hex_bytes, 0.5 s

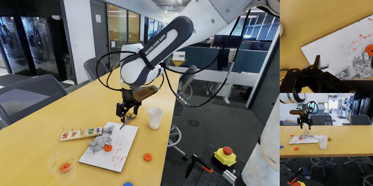R -37 398 556, -2 100 -2, -63 -2 -78, 87. Camera 547, 1 42 91, 100 -3 0

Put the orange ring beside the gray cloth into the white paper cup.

7A6A5B9757FF7F892F001
